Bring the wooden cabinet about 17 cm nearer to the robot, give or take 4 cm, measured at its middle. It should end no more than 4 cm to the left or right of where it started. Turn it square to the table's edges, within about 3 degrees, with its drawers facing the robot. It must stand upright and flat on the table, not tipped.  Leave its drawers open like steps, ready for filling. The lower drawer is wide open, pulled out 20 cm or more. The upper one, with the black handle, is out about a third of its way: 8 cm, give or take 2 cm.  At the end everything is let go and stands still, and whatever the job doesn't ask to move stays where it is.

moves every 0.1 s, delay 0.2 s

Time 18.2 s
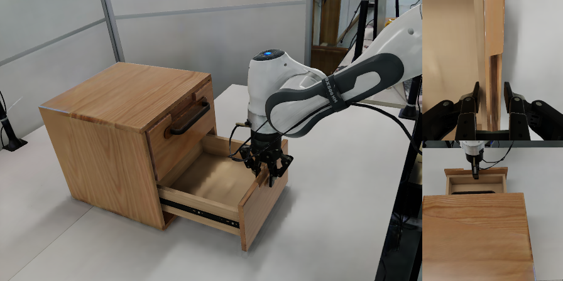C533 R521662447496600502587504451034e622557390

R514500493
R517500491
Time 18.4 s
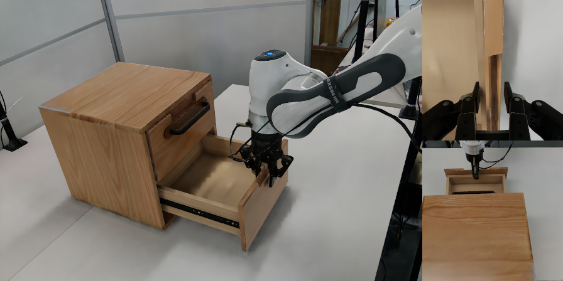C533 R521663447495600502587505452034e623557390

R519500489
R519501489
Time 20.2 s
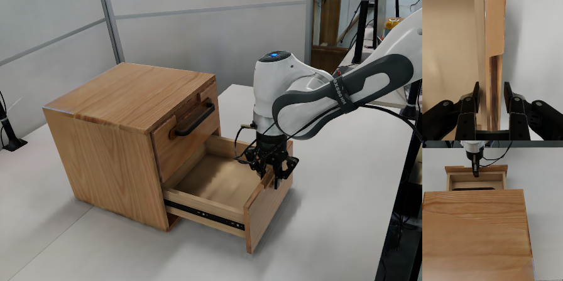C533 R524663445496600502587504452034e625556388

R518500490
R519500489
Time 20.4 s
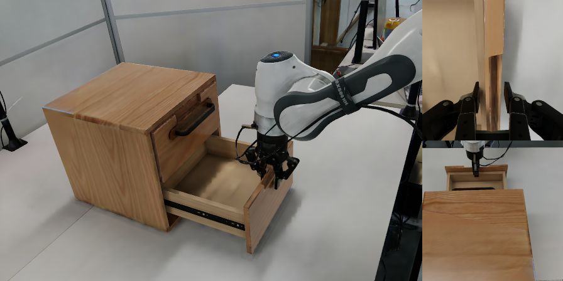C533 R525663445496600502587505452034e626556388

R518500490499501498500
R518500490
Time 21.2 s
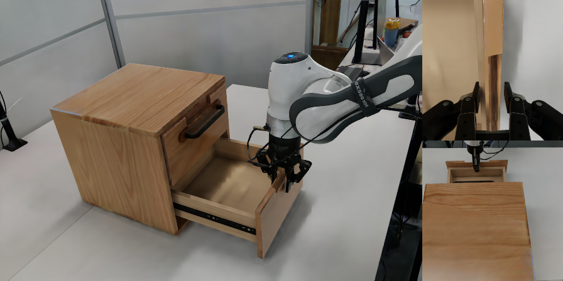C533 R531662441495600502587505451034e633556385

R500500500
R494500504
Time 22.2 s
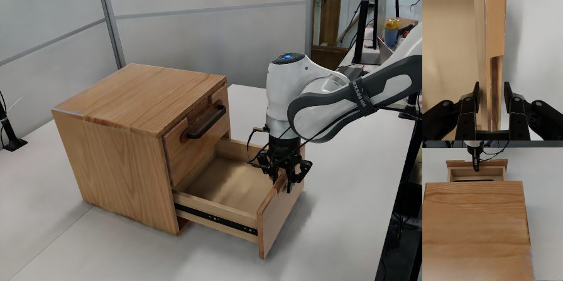C533 R532663441498600501587503451034e632556385

R509500495
R512500493
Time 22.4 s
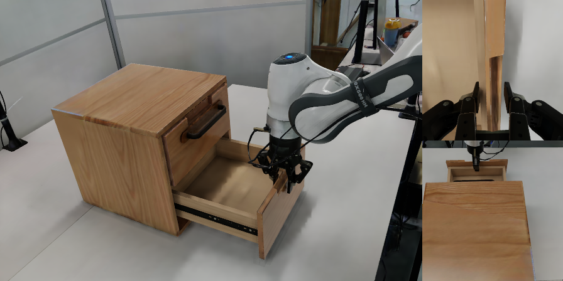C533 R532663441497600501587503451034e632556385

R515499491
R518499489
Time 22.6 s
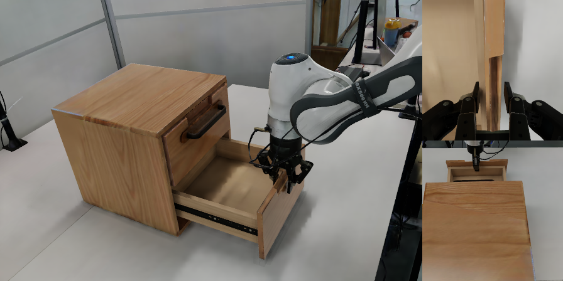C533 R532663440496600502587504451034e633556384

R520500489
R519500489
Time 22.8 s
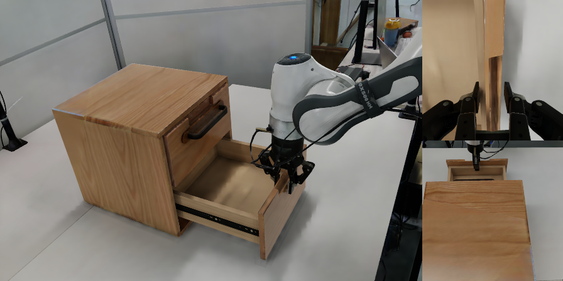C533 R533663439496600502587505451034e635556383

R500500500500500500500
hold
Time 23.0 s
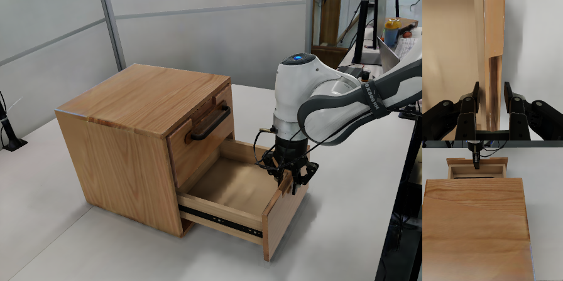C533 R535663439495600502587505451034e636556383

hold
hold
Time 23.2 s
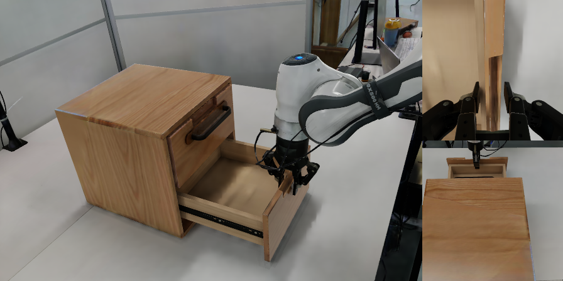C533 R535663438495600502587505451034e637556383

hold
R502500499
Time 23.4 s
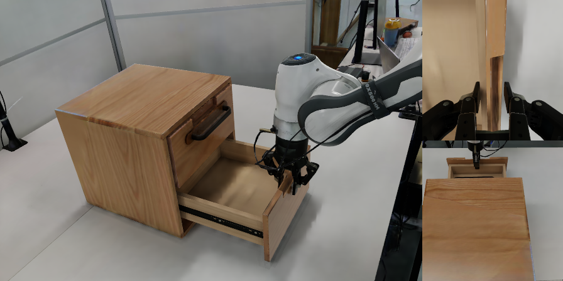C533 R535663438496600502587505451034e636556383

R505500498500501498500
R506500497
R508500497
R509500495
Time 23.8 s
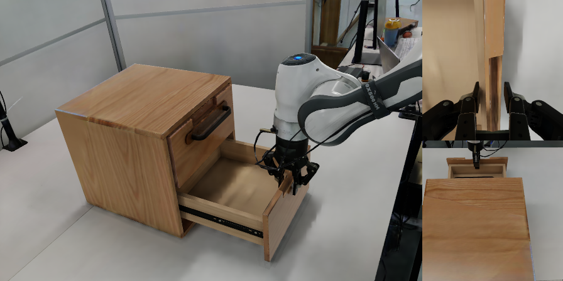C533 R535663438496600502587505450034e636556383

R511500494
R513500493
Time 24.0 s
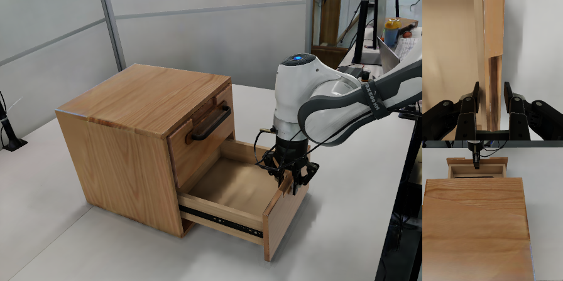C533 R535663438496600502587505450034e637556382

R515500492
R517500491
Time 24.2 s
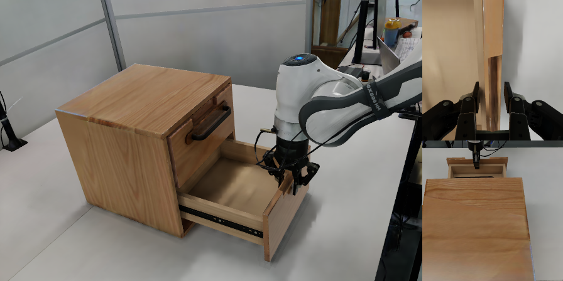C533 R535663438495600502587505450034e637556382

R517500490
R517500490
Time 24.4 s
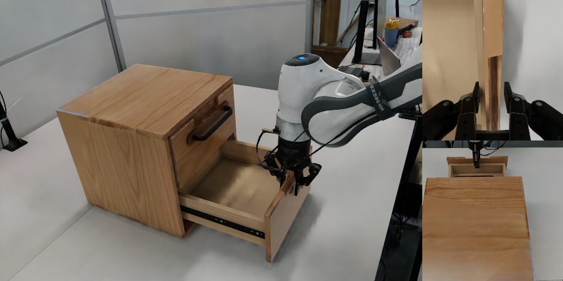C533 R536663438495600502587506450034e638556381

R517501491
R516501492
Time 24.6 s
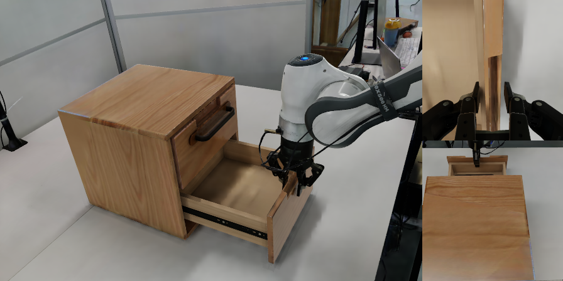C533 R537662437495600503587506450034e640556381

R515501493
R513502493
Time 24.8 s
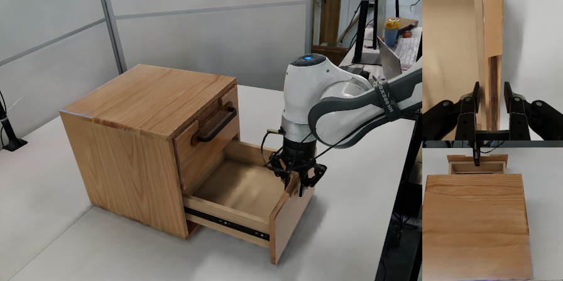C533 R539662436495600503587506450034e641557380

R511502494
R505500498499500497521
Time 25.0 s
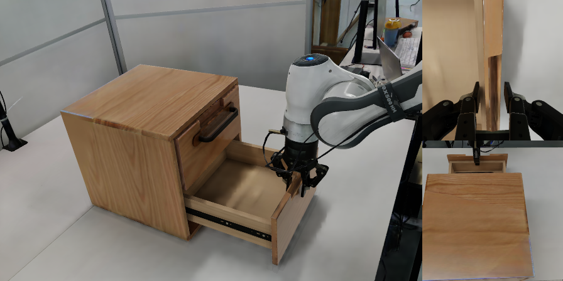C533 R539662435495600503587506450034e642557379

R499499501499500497521
R498499502499500498519
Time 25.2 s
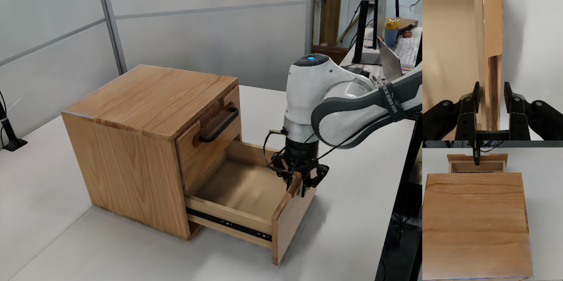C533 R540662435495600502587505450036e642557380

R496499503500500500510
hold
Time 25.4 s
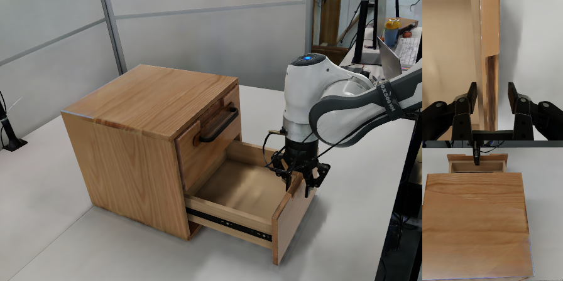C533 R539662436497600502587503450054e641557380

hold
hold
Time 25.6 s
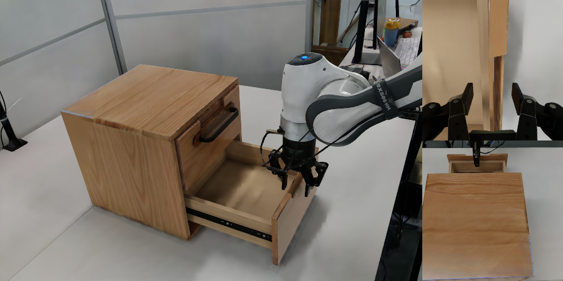C533 R539662436498600501587503450055e640557380

R499484501
R497468502501500501500
R497451502
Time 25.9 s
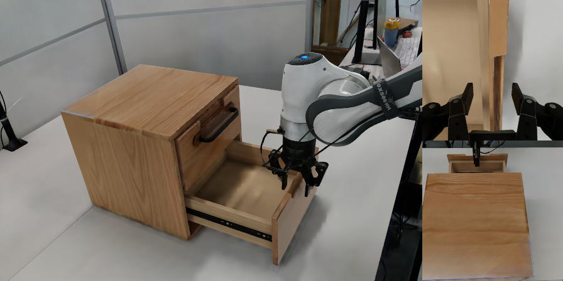C533 R539661436497600502587503450055e641557380

R498447501
R491447506504500508500
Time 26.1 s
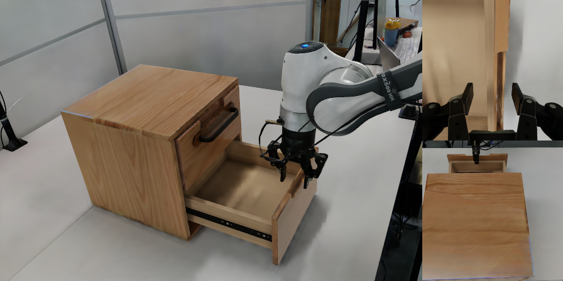C533 R538653436496600502587504450055e643557379

R483447510509500516500
R476456516512500521493
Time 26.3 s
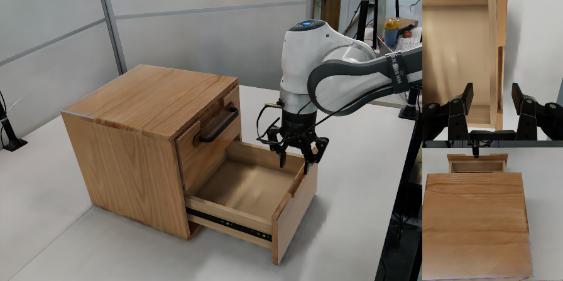C533 R537642437494600503587507450055e646558377

R470463520512500520493
R459473528512500520491
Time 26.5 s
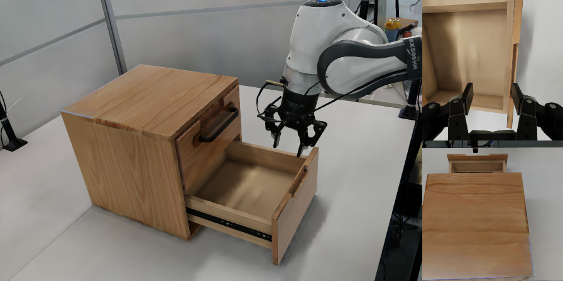C533 R532628440477596512584526452054e651559374

R455478530512500520500
R454488529512500519494
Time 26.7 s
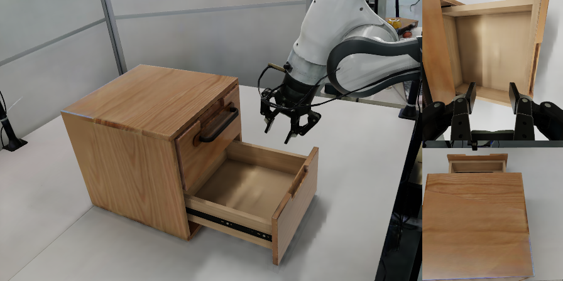C533 R526623444466592518580538454048e653559374

R455494529511500518500
R464501522509500514500
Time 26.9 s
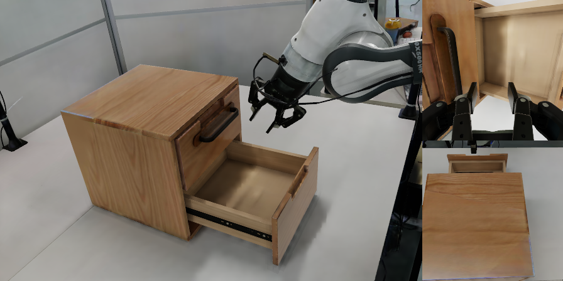C533 R517618450453585526573553458044e650559375

R473504517507500511500
R488503507503500505500
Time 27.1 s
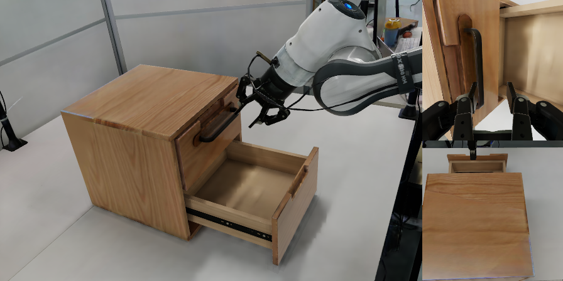C533 R506618457442574533564567463041e644557378

R496500502
hold
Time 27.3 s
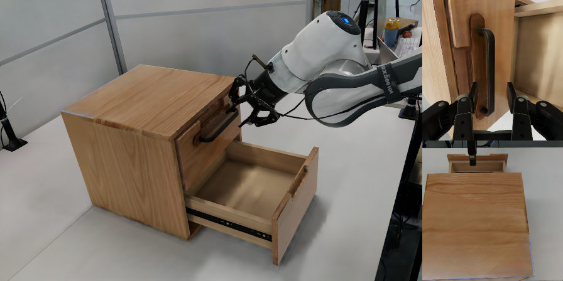C533 R503619459438570535561571465041e642557379

hold
hold
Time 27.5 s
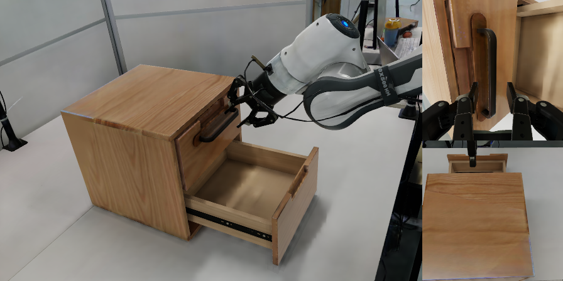C533 R503618458438571535561571465041e641557379

hold
R494507503
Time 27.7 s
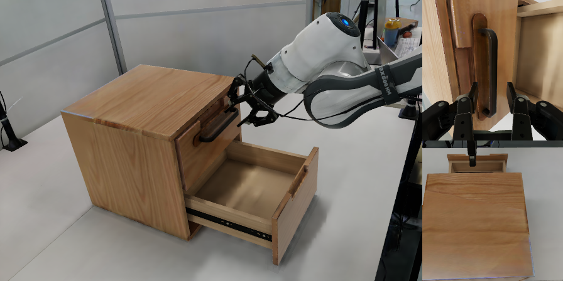C533 R503618458439571535561571465041e641557379

R488513507
R484516509
R485513508
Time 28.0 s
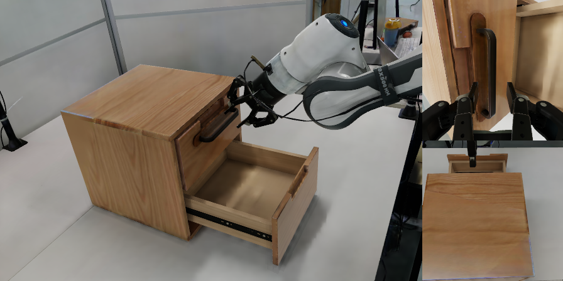C533 R501621459439571535562570465041e639556381

R491507505
R494504503
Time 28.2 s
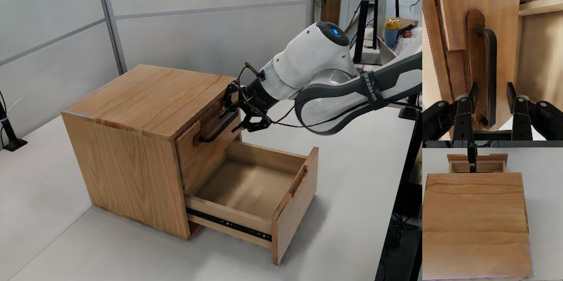C533 R499623461439571535562570465041e635556382

R496502502500500501460
R498501501500500501460
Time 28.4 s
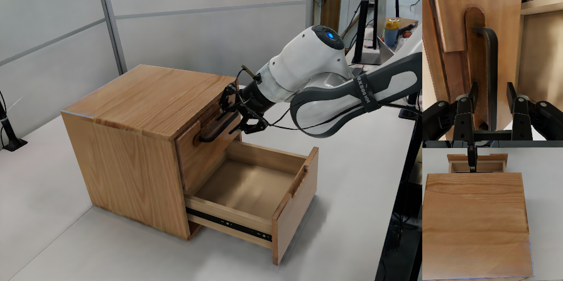C533 R497625462439571535562570465041e633556383

R499500500500500500461
R500500500500500500471
